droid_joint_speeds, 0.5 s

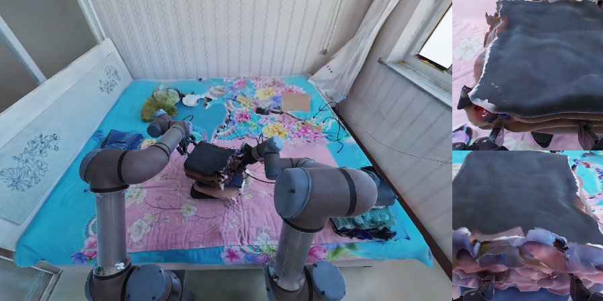R joints 89 -74 116 -148 -55 118, 570 -31 141, 24 56 -79, 92 -39 0, 88. L joints 86 -49 69 -96 -126 -67, 692 228 131, -23 -57 -79, -92 38 0, 88. Camera -113 25 985, 69 0 -72, -2 -100 -2

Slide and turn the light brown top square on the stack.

[-0.04, -0.01, 0.10, -0.07, 0.01, -0.03, 0.00, 0.04, 0.03, 0.02, 0.00, 0.01, 0.06, 0.00]
